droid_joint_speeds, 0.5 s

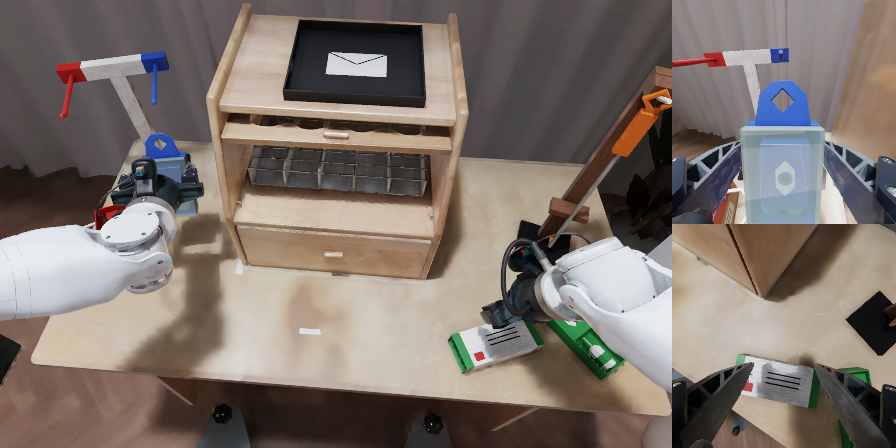R joints 19 -11 -42 -107 82 47 4, 405 -323 104, 29 16 -94, 51 -86 1, 76. L joints -9 -35 41 -102 -105 -20 51, 596 303 216, 91 21 -35, 21 -98 -4, 78. Camera 83 -40 821, 56 3 -83, 5 -100 0

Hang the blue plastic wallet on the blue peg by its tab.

[0.08, 0.07, -0.12, 0.34, -0.61, -0.03, 0.68, 0.13, 0.24, -0.27, -0.09, 0.40, 0.32, -0.48, 0.18, 0.25]
